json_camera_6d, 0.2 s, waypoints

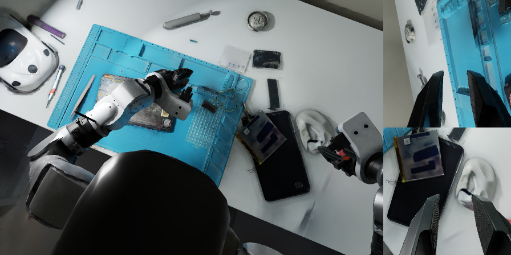R 271 35 567, -27 -27 92, 85 -52 10, 31. L -8 -117 684, 64 -35 68, -39 61 69, 22. Camera 709, 0 -16 -99
{"right": {"position": [0.271, 0.035, 0.567], "rotation": [-0.456, -0.807, -0.375, 0.847, -0.523, 0.097], "gripper": 0.031}, "left": {"position": [-0.008, -0.117, 0.684], "rotation": [0.657, 0.709, -0.256, -0.391, 0.610, 0.689], "gripper": 0.022}}

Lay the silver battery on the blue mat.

{"right": {"position": [0.270, 0.035, 0.568], "rotation": [-0.454, -0.808, -0.374, 0.847, -0.522, 0.099], "gripper": 0.032}, "left": {"position": [0.054, -0.053, 0.671], "rotation": [0.342, 0.917, -0.206, -0.507, 0.365, 0.781], "gripper": 0.024}}
